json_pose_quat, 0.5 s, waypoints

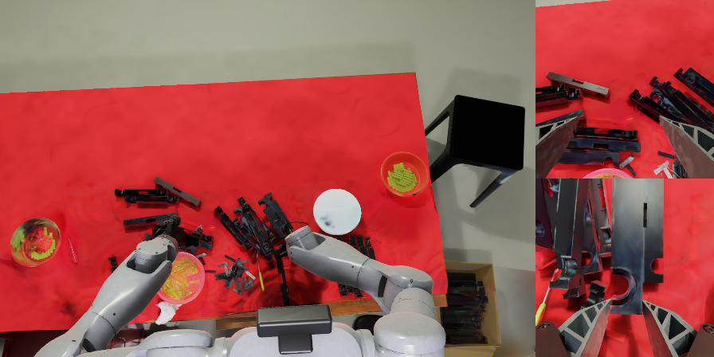R 326 -36 80, 22 11 -97, 45 -89 0, 29. L 375 281 223, 58 -19 -79, -27 -96 4, 83. Camera 49 30 1524, 34 0 -94, -6 -100 -1
{"right": {"position": [0.326, -0.036, 0.080], "rotation": [0.029, -0.965, -0.232, -0.120], "gripper": 0.029}, "left": {"position": [0.375, 0.281, 0.223], "rotation": [0.062, 0.938, -0.123, 0.317], "gripper": 0.083}}

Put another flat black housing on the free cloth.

{"right": {"position": [0.198, -0.087, 0.055], "rotation": [0.020, -0.988, -0.089, -0.127], "gripper": 0.000}}
